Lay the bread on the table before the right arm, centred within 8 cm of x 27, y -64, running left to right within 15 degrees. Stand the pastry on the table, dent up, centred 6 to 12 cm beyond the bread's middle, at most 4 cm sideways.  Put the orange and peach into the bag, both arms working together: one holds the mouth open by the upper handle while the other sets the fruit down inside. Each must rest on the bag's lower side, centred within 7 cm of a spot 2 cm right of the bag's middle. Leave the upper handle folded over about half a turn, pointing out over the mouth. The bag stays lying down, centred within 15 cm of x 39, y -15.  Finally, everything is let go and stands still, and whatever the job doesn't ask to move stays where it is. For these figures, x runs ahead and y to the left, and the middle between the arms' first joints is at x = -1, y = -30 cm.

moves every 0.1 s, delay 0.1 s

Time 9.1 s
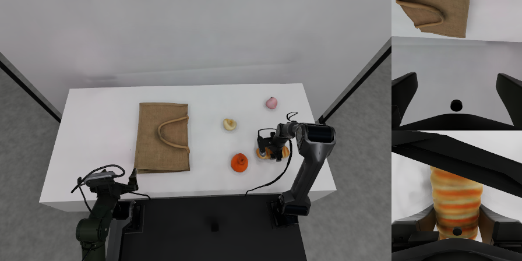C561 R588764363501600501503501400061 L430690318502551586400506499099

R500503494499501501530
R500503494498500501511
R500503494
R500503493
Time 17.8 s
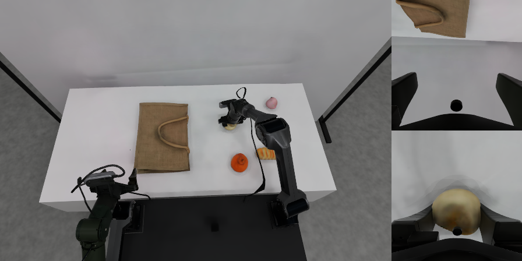C561 R541765406496598517402499480057 L430690318502551586400506499099

R500497500501502501490 L501498504499500500500
R500493499 L501495509498501500500
R504482495500506500490 L503490521495502500495
R508471491500508500490 L505483532494502500495
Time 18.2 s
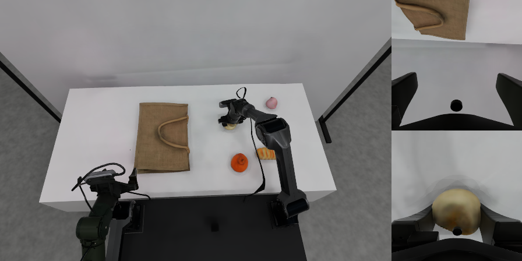C561 R541764406495598517402499482057 L430691320503555584400505500098

R519470486500511500490 L507481543494503500492
R529474484500512500490 L508483549494503500495
R537485482500512500490 L510489554493503499492
R544493483500512500490 L511493557493503499494
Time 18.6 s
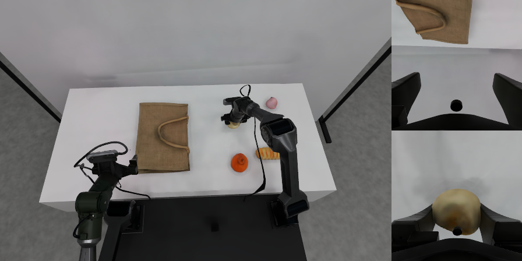C561 R549755401498598517400499494057 L432687336505565576400505502088

R545497485500511501490 L513501559493503499491
R544498486501510501490 L513506561493503500494
R544497487501510501490 L514514561493503500490
R543497487502510501490 L515520562493503501493
